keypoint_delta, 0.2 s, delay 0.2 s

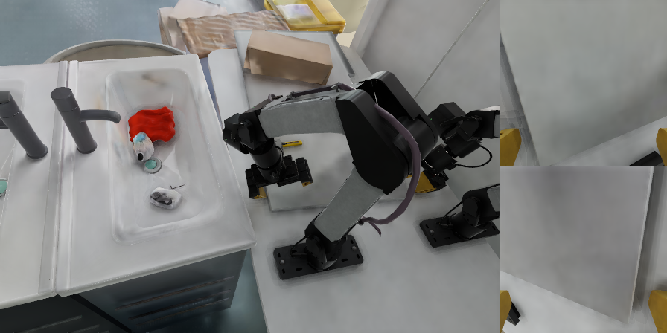R 479 627 428, -48 86 -16, 87 49 3, 94. L 149 622 389, 42 91 4, 90 -42 12, 94. Camera 663, 9 81 58, 99 -11 0

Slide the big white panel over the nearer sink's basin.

R493503514497493490495497486 L499510513500500500499500506
